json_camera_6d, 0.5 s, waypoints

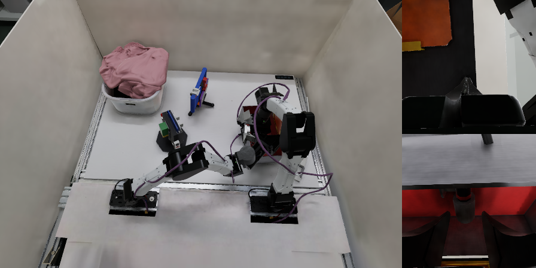R 314 -23 1106, -5 49 87, -3 -87 49, 52. L 334 9 878, 69 -71 13, -27 -42 -87, 0. Camera 988, 2 -48 -87
{"right": {"position": [0.314, -0.023, 1.106], "rotation": [-0.998, 0.001, -0.059, -0.030, -0.873, 0.487], "gripper": 0.052}, "left": {"position": [0.334, 0.009, 0.878], "rotation": [-0.671, -0.565, 0.481, -0.270, -0.418, -0.867], "gripper": 0.000}}

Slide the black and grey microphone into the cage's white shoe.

{"right": {"position": [0.312, -0.016, 1.113], "rotation": [-0.994, -0.003, -0.110, -0.049, -0.881, 0.471], "gripper": 0.051}, "left": {"position": [0.334, 0.009, 0.878], "rotation": [-0.669, -0.566, 0.481, -0.268, -0.419, -0.867], "gripper": 0.000}}
